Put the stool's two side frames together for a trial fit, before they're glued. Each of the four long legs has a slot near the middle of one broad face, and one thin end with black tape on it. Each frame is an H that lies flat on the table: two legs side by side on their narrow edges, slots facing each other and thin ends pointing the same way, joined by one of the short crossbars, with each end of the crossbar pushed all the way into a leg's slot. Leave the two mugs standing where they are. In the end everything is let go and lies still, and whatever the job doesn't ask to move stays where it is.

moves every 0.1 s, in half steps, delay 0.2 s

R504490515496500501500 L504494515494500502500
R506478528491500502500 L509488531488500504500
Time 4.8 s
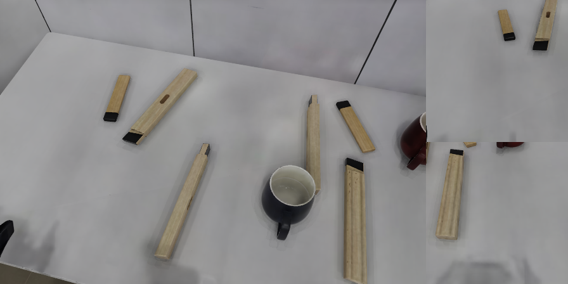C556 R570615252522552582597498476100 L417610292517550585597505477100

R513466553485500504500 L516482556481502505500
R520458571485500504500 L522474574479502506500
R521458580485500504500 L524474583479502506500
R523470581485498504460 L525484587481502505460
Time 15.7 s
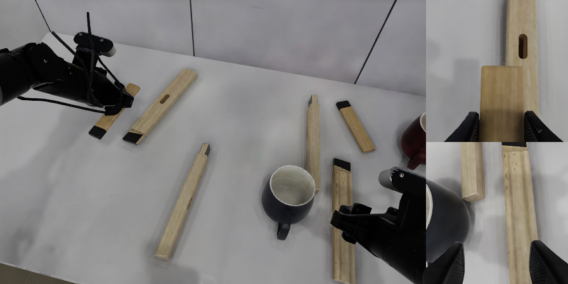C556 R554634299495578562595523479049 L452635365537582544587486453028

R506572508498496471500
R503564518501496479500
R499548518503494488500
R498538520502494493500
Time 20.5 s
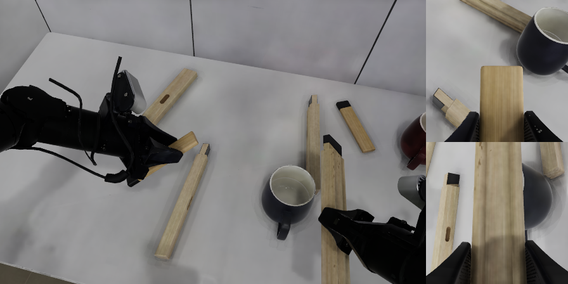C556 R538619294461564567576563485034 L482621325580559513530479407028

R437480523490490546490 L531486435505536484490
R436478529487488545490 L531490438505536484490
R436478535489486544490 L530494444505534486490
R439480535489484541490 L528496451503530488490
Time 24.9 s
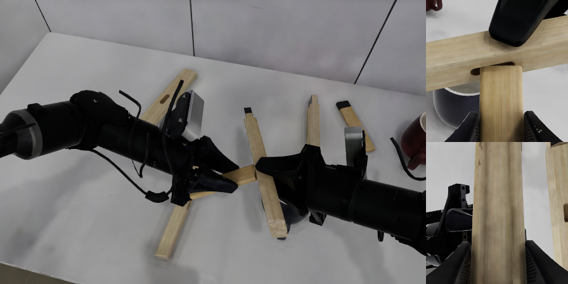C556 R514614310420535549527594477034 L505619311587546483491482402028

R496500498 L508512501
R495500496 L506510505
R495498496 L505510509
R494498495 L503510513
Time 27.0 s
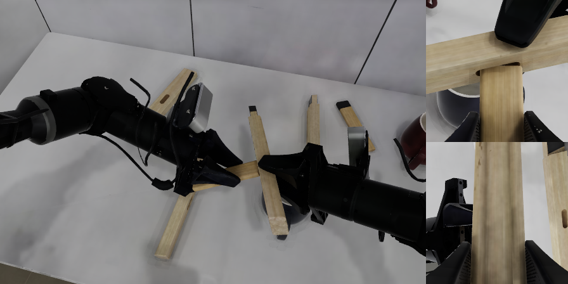C556 R515615311421535551527594477034 L506619314584549478485482403028

R494500492 L510490510500496523490
R491500492 L513488507500498523490
R491500492 L516486498500498523490
R491500492 L519482488500498523490
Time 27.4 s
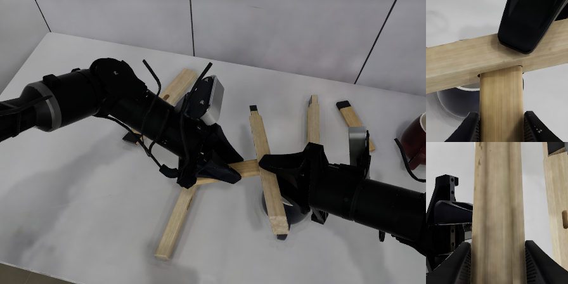C556 R515614311421535551527594477034 L507618315576561476486479403028

R490502490500494500490 L521480488498492514490
R489502489499494498490 L524478492496488505490
R491502492499494498490 L523480497497486500490
R489502489497492500490 L528474496498484497490
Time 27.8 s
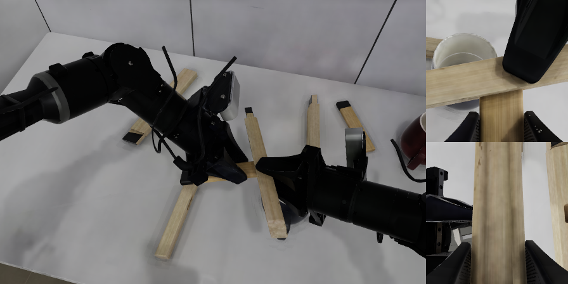C556 R514614310420535549527594477034 L508616313569568476490476403028

R487500490500494500490 L530474502503494490490
R488498491500494500490 L529474508506504485490
R488498491500494500490 L529476511510512480490
R488498491500494500490 L528476514510516477490
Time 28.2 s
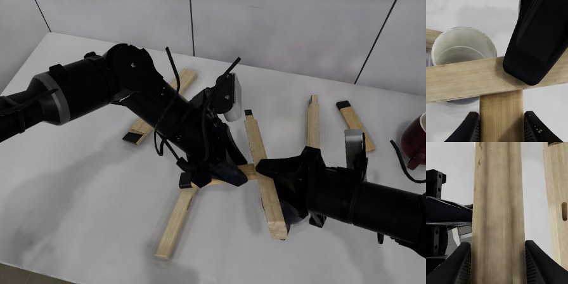C556 R514615309420535549527593477034 L508616313568570476493474404028

R488498491500494500490 L529476511508510481490
R487498493500494500490 L527476509508506484490
R489498493 L522478506504498489490
R492498496502496499490 L515482503504494492490
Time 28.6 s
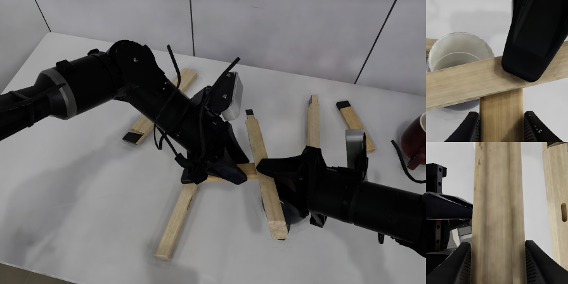C556 R514615310420535549527593476034 L509617313568567472484476404028

R492498496 L514484502504492495490
R494498499502498499490 L511488501503488498490
R497498502 L506490501503488500490
R500498503503500498490 L504492499503488500490
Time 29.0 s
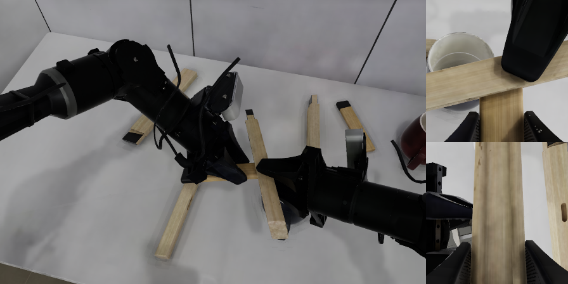C556 R514615309420535549527593476034 L509617313568567472484476404028

R500498503 L506492501504492499490
R501498504 L508494504505494496490
R502498506 L508494504505496496490
R502498506 L508494504505496496490
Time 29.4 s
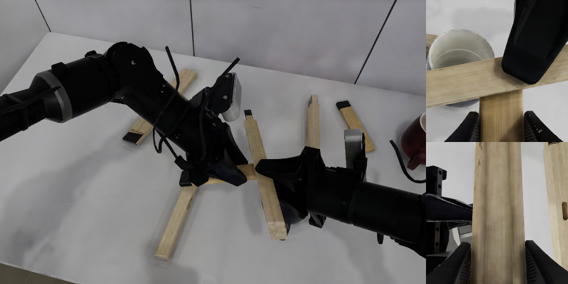C556 R514615309420535548527593477034 L508616313568568474489475404028

R502498506 L508494504505496496490
R502498506 L508494504505496496490
R502498506 L508494504505496496490
R502498506 L508494504505496496490
R502498506503502498524 L508494504505496496490
R502498506503502498524 L508494504505496496490
R502498506503502498520 L509494505505496496490
R520504520502510496500 L501494502
R526508523501512494500 L497496500
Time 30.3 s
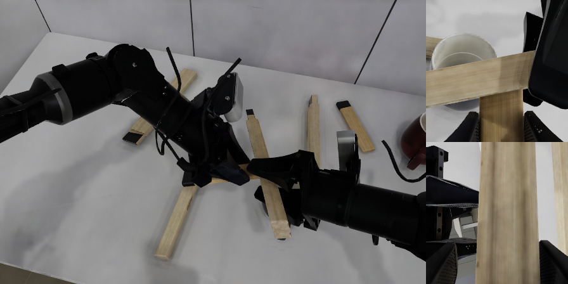C556 R510613306416533544526594479056 L510616313570568477490477403028

R523508523501512494500 L496496498
R518508517499508496500 L496496498
R510508510499506498500 L496496498
R505504504 L497498500
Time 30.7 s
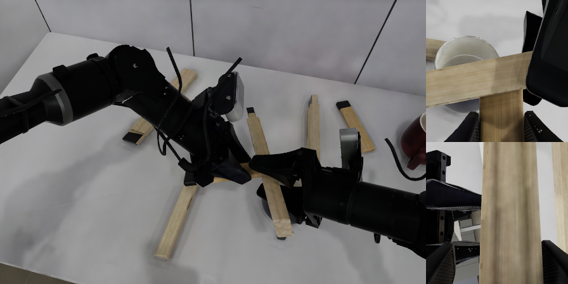C556 R512613308418534547527594479056 L510616313570568477491477403028

R517498492
R528494484
R541484478500500500500
R544480468
